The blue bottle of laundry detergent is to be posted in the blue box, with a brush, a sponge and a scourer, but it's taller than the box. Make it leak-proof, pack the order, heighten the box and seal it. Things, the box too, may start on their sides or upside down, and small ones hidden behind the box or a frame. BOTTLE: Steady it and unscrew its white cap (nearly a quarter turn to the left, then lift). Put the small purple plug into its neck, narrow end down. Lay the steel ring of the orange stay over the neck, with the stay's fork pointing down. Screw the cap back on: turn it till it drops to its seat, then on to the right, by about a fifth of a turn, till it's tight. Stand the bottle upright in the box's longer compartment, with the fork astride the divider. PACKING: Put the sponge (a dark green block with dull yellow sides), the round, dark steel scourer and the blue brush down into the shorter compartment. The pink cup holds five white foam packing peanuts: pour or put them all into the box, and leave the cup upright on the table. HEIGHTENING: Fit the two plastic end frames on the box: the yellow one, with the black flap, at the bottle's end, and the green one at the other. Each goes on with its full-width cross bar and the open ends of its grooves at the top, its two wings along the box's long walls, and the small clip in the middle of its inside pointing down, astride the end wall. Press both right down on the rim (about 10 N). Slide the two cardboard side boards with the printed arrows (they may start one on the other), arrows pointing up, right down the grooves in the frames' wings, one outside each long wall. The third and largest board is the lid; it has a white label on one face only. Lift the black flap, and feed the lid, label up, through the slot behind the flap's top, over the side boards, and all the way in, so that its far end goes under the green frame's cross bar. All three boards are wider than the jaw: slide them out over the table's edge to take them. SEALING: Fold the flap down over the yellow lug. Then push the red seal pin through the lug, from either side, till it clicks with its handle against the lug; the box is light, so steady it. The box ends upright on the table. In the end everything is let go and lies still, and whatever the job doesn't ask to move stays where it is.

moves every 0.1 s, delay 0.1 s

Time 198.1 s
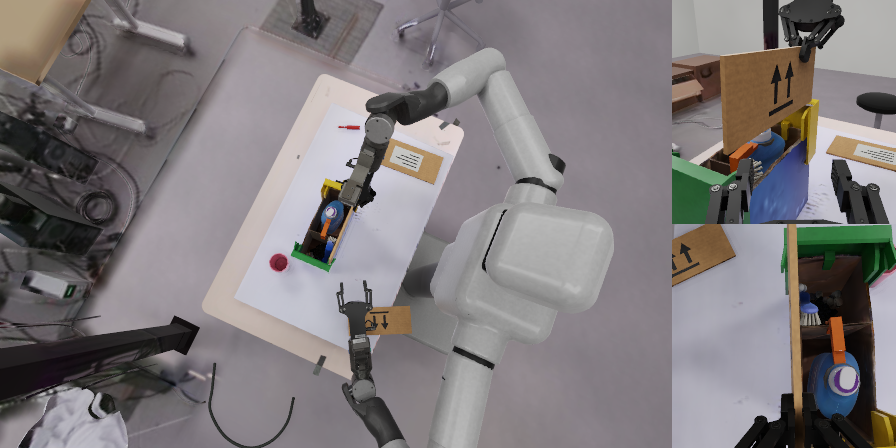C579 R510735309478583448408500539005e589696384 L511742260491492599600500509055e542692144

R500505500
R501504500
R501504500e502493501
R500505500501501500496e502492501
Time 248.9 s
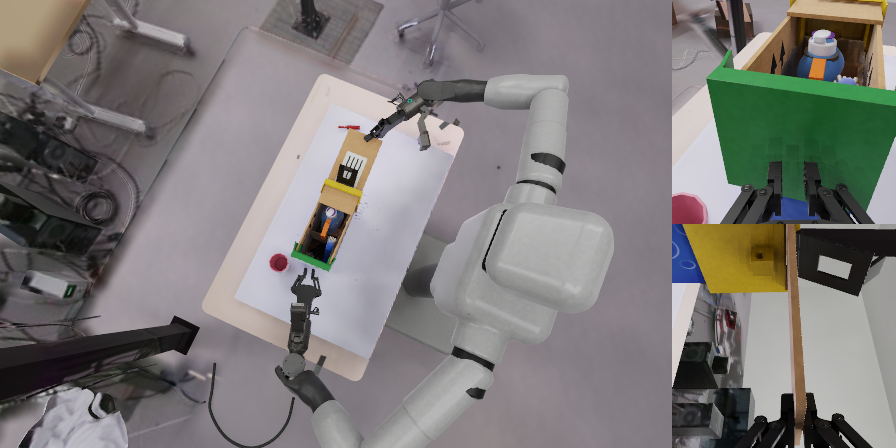C579 R519756364419501441500400498005e637715380 L480768271513517598599500487016e513702165

R488501466
R488501466
R488501466
R487501465
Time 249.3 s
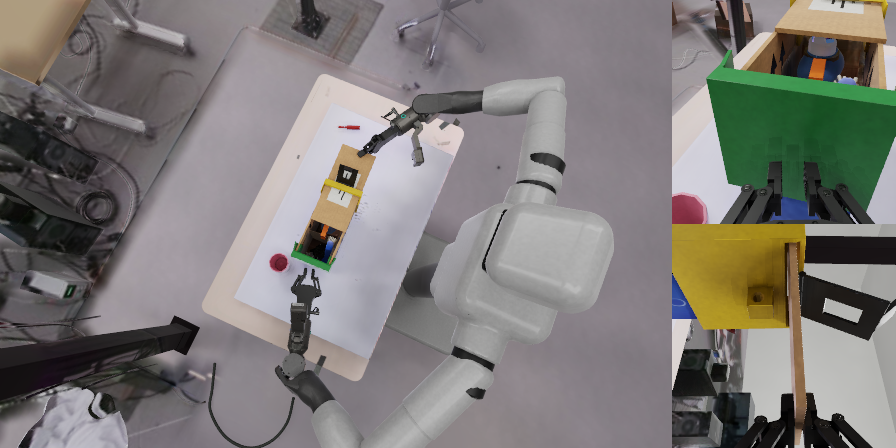C579 R514756351419501441500400498005e637717379 L480768271513517598599500487016e513702165

R487501465
R490501471
R492500477
R493500481
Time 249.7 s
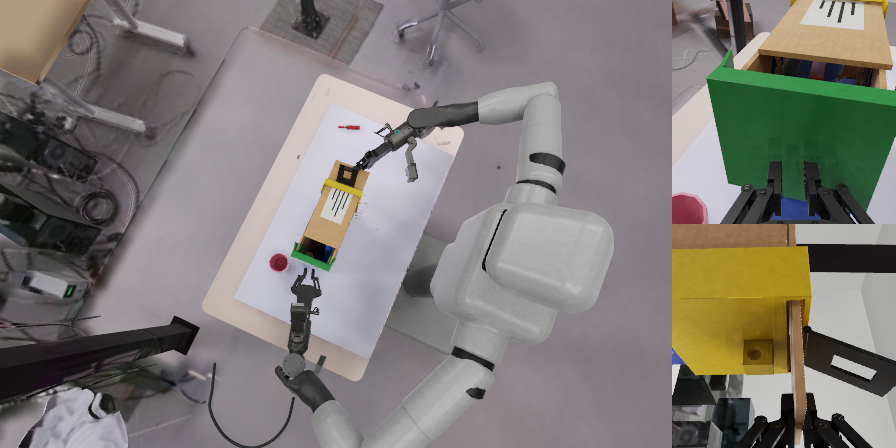C579 R509756340419501441500400499005e635721378 L480768271513517598599500487016e513702165

R494500483
R495501487
R496501489
R498500493
